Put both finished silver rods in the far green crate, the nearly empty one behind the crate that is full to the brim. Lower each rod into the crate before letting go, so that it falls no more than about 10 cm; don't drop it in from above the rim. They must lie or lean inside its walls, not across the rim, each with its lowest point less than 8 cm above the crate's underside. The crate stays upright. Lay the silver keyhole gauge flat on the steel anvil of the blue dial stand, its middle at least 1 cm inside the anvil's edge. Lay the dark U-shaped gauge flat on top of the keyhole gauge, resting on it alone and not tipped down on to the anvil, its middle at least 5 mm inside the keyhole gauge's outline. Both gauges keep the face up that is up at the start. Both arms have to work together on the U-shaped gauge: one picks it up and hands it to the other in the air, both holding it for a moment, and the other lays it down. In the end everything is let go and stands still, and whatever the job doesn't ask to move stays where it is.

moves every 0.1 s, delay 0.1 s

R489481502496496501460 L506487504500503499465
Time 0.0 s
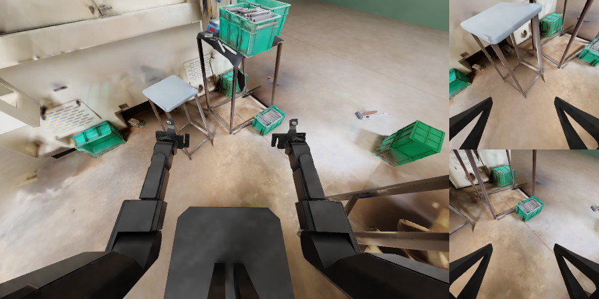C560 R578631348510555583599488496099e581606232 L439631348490555583599517500099e434605231

R481460505493492502460 L512476506500507498465
R474438512496490503460 L514462512503508497477
R477429518498490503460 L511455516504508498500
R479431516498490503473 L514457514503509498500
R479437512496491502489 L515460512503509498500
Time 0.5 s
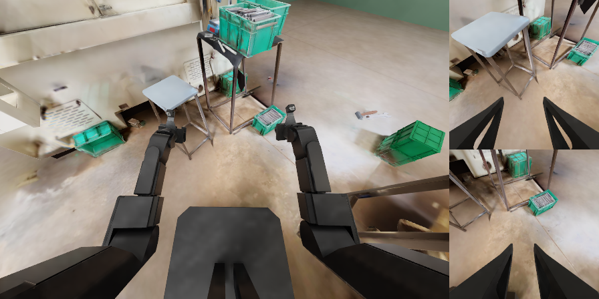C560 R566616348495569572599495512027e582604240 L445621351502556583599513489063e431604235

R478439511495491502500 L514461512503509498500
R476437513496490503500 L514460512502509498500
R475438513496490503500 L514460512502508498500
R474440511495491503500 L514460512503508498500
R472442509495491503500e567436558 L516461511503509497500
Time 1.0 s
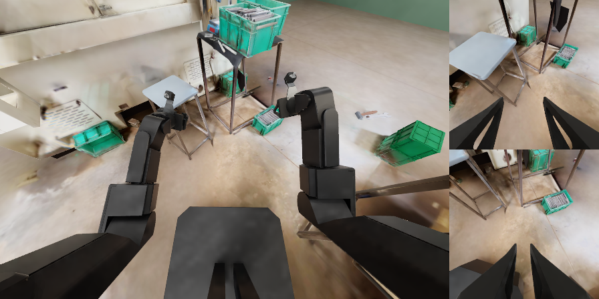C560 R553591351479579558596504529021e585595260 L452604356517555582596508475063e428601244

R479444505495491498500 L514462511502509498500
R493448501496494491500 L512462511502508498500
R478449496495494496500 L514461512502508498500
R470454488494494495500e520409544 L515462511502509498500
R475454487494498495500e510409538 L515463511503509498500
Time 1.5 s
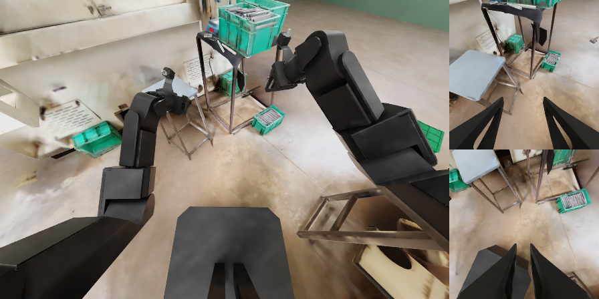C560 R538567350469585542591513539021e607559286 L460587362532552579592504461063e426597256

R480454484496500493500 L511465511502508499500
R476457479495501493500 L513467510501509498500
R472462471493502492500e480411523 L512468512500508498500
R470460469495503491500 L512469512500508498500
R467459467496502491500 L513469511500508498500
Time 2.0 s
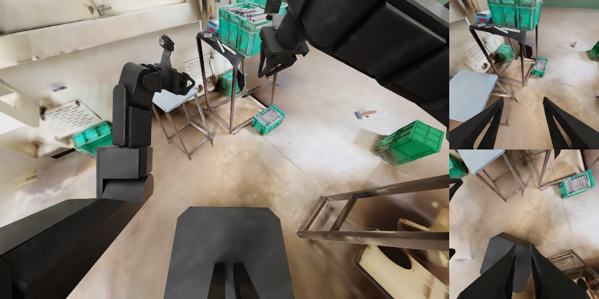C560 R527549340480594529594510532021e604519300 L467568366546548575585502447063e425590268

R468463464494502491500 L513469511500508498500
R482475481498501494500 L508482508500505499500
R493486495502500497500 L503496504
R502501500 L501506500
R503502500 L501507500
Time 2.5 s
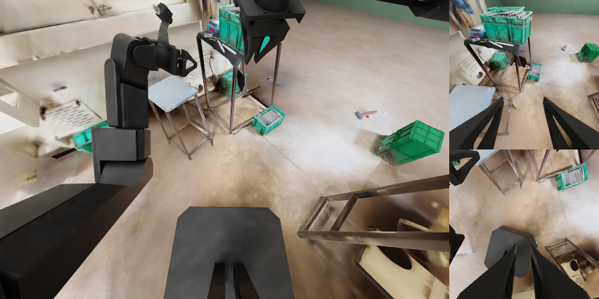C560 R516537329490597524595503530021e591493304 L471556370553545572580502440063e425583277

L501507499
L501507499
L501505499
L500505499
L501503500
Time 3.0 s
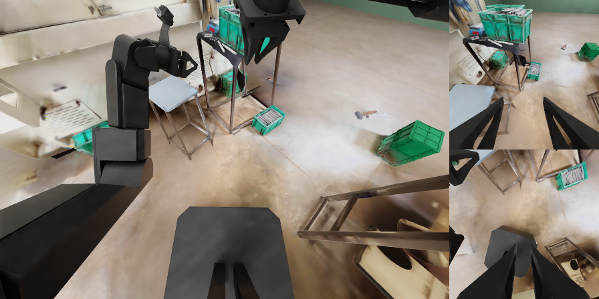C560 R516537329490597524595503530021e591493304 L471557370553546572580501440063e425583277

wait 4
B505498501
B509496503
B514495504
B518493505
B519492505
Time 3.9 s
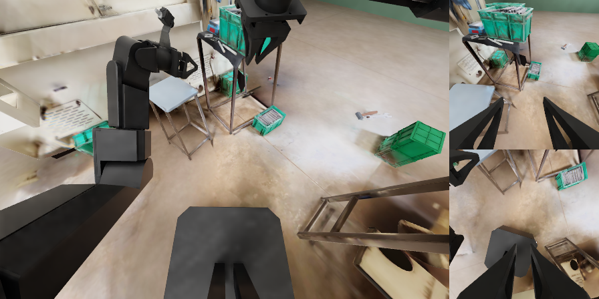C560 R517537330490597524596503530021e591493304 L471558370553546571580501440063e426583277

B520492505
B520492505
B520492505
B520492505
B519492505
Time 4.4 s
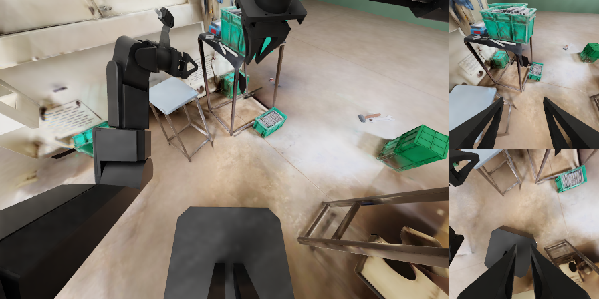C560 R515535331490597524596503529021e589491305 L470556372553546571580501440063e424582278

B519492505
B519492505
B519492505
B519492505
B520492504
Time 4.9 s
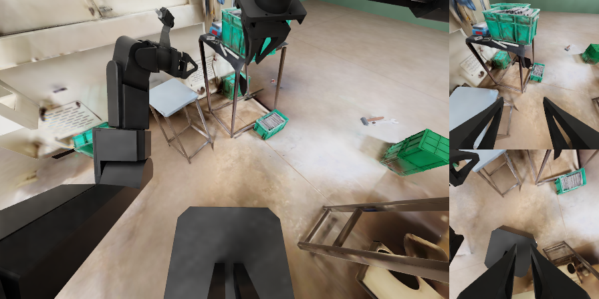C559 R516538331490597524595503530021e590494306 L470559372553546571580501440063e425584279

B520492505
B520492505
B520492505
B519492505
B519492505
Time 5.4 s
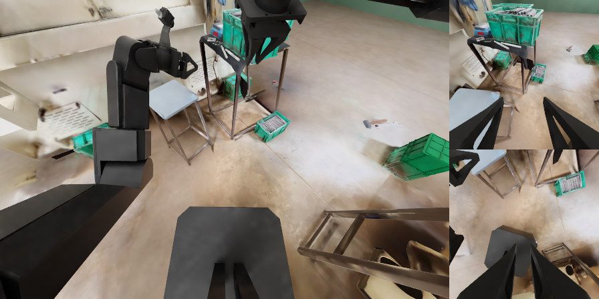C560 R516537330490597524596503529021e591493304 L471558371553546571580501440063e425583277

B519492505
B519492505
B519492505
B520492505
B520492505
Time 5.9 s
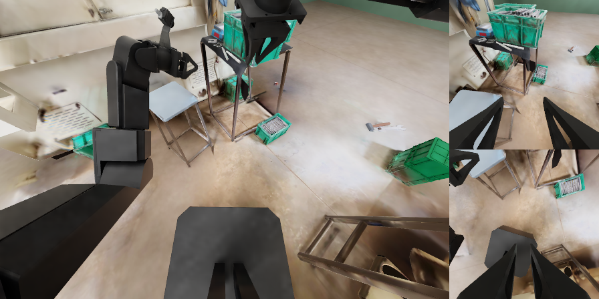C560 R514539326490597524596503529021e588494300 L468559368553546571580501439063e422585275

B520492505
B519492505
B519492505
B519492505
B519492505
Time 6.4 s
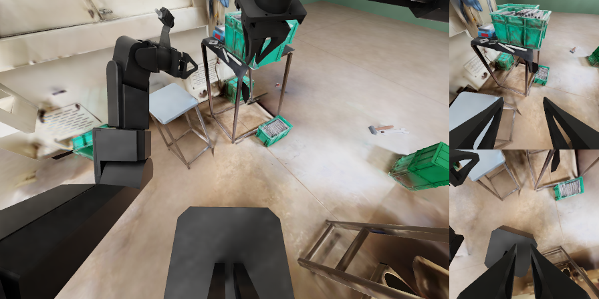C559 R514537330490597524596503529021e588492304 L468557371553546571580501440063e422583278

B519492505
B520492505
B520492505
B520492505
B520492505
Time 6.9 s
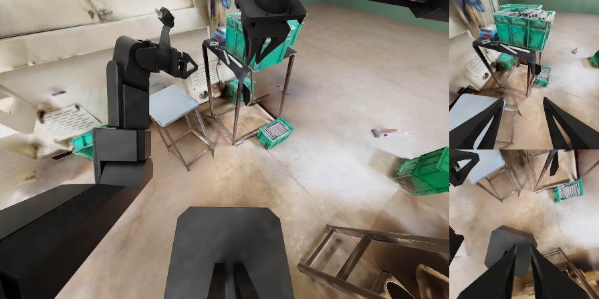C559 R515534335490597524596503529021e589490309 L470555376553546571580501439063e424580283

B519492505
B519492505
B519492504
B519492505
B519492505
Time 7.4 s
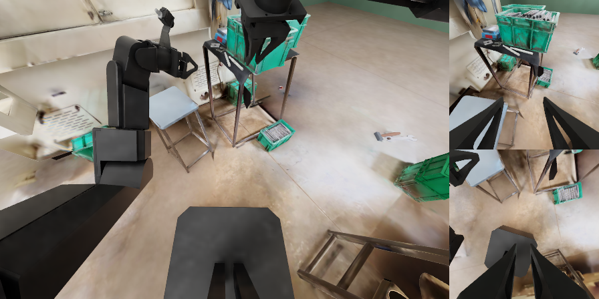C560 R515538330490597524596503529021e590493304 L470558371553546571579501439063e424584278

B519492505
B519492505
B519492505
B520492505
B520492505
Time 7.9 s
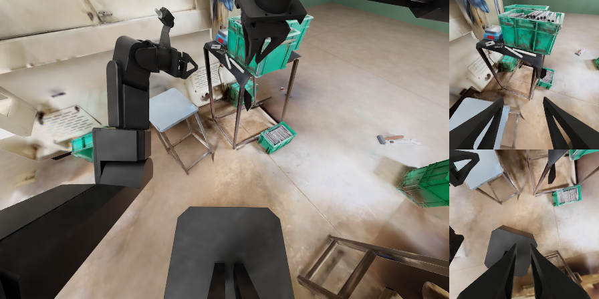C560 R517537330490597524596503529021e592493304 L472558371553546571580501440063e426584278

B520492505
B520492505
B519492505
B519492505
B519492505
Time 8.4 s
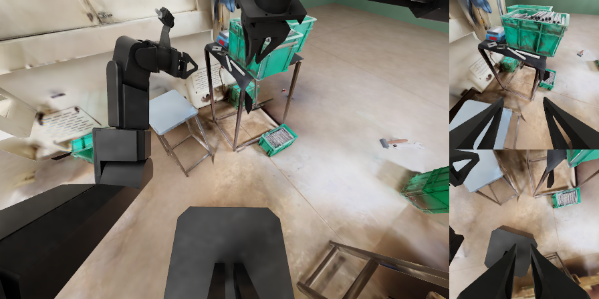C560 R513535329490597524596503529021e587490303 L467555370553546571580501440063e421581277

B519492505
B519492505
B520492505
B520492505
B520492505
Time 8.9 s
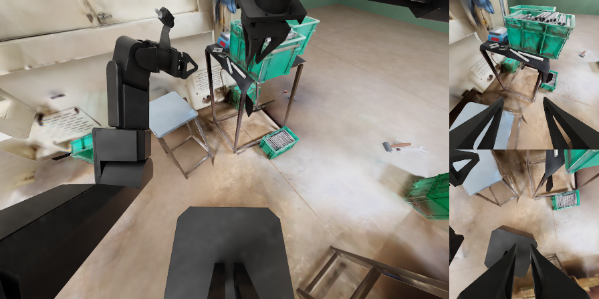C559 R517537332490597524596503528021e591493306 L471558374554546571579501439063e425584281

B520491505
B519491505
B519491505
B519492504
B519492504
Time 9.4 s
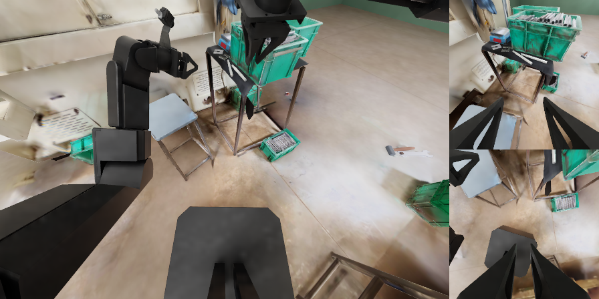C560 R518533330490597524596503529021e592488305 L472553371553546571580501440063e427579277

B519492505
B519492505
B519492505
B520492505
B520492505
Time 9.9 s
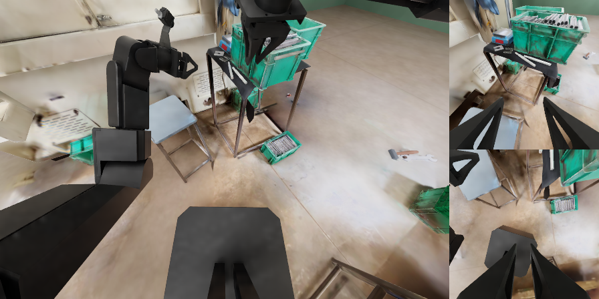C560 R517538329490597524596503529021e592494304 L472559370553546571580501440063e426584277

B520492505
B520492505
B519492505
B519492505
B519492505
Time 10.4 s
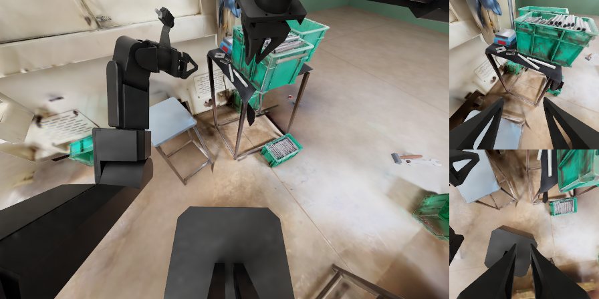C560 R517538326490597524596503528021e591493299 L472558367554546571579501439063e425584275

B519492505
B519492505
B519491505
B519491505
B519491505
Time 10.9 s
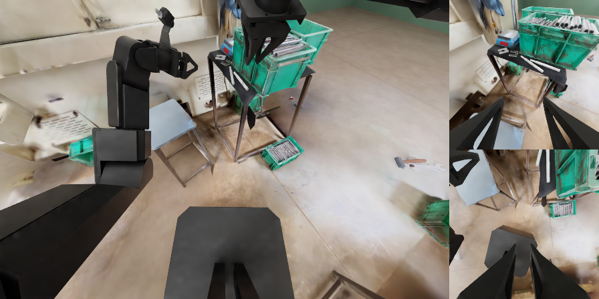C559 R516537332490597524596503528021e590493305 L471558373554546570579501439063e424584281

B520492505
B520492505
B520492505
B519492505
B519492505
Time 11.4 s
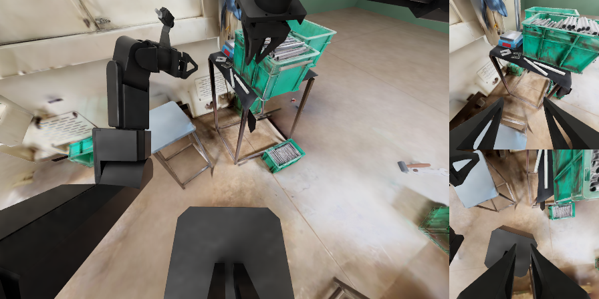C560 R516539330490597524595503530021e591494305 L470559371553546571580501440063e425585277

B519492505
B519492505
B519492505
B519492505
B519492505
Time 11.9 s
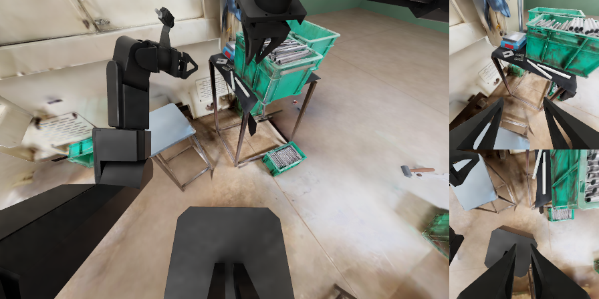C559 R515539336490597524596503529021e589494310 L469559377553546571580501439063e423585284

B519492505
B519491505
B520491505
B520491505
B520492505
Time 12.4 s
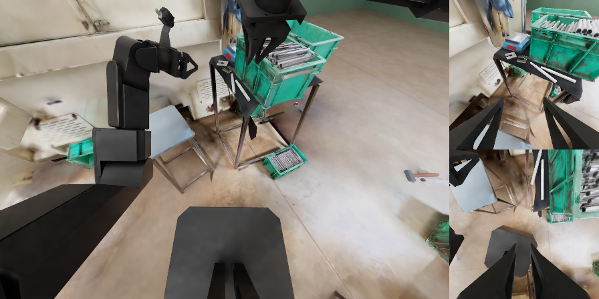C559 R512540333490597524596503529021e586495307 L466560374553546571580501439063e420586281

B520492505
B519492505
B519492505
B519492505
B519492505
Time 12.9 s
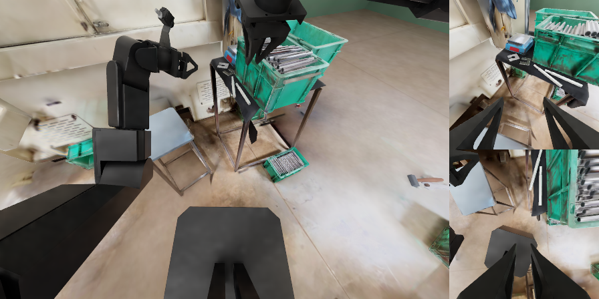C560 R515539331490597524596503528021e589494304 L470559372554546571579501439063e423585279

B519492505
B519492505
B519491505
B519491505
B519491505
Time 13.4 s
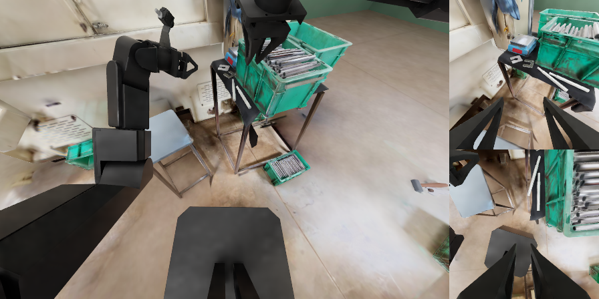C560 R519538330490597524596503529021e593494305 L473559371553546571580501440063e428584278

B519492504
B519492505
B519492505
B519492505
B519492505
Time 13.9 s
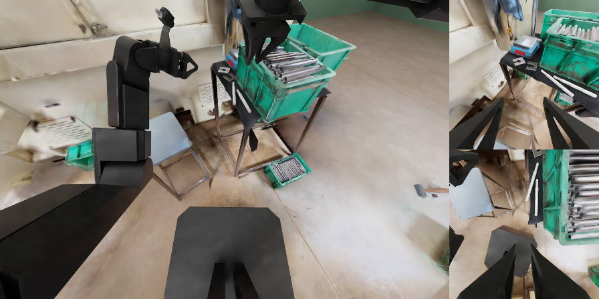C559 R516543332490597524596503529021e590498307 L470564373553546571580501440063e425589280

B520492505
B520492505
B520491505
B519491505
B519491505
